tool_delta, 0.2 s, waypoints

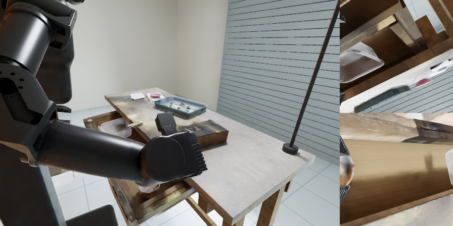R -55 407 480, -38 71 59, 88 9 46, 39. L -551 396 911, 88 27 39, 39 -87 -30, 86. Camera 390, 0 38 93, 100 0 0

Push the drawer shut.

R483503510507498494499 L479481514498505483499
